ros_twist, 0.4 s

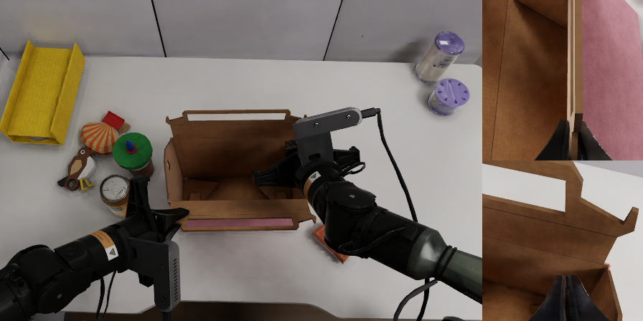R 313 -84 230, 73 20 -65, 27 -96 1, 0. L 196 95 227, 53 -60 -60, -76 -2 -65, 2. Camera 10 5 863, 40 -1 -91, 0 -100 1

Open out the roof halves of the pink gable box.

right_twist: {linear: {x: 0.020, y: 0.006, z: 0.000}, angular: {x: 0.01, y: 0.00, z: 0.00}}
right_gripper: {position: 0.000}
left_twist: {linear: {x: 0.000, y: 0.000, z: 0.000}, angular: {x: 0.00, y: 0.00, z: 0.00}}
left_gripper: {position: 0.000}
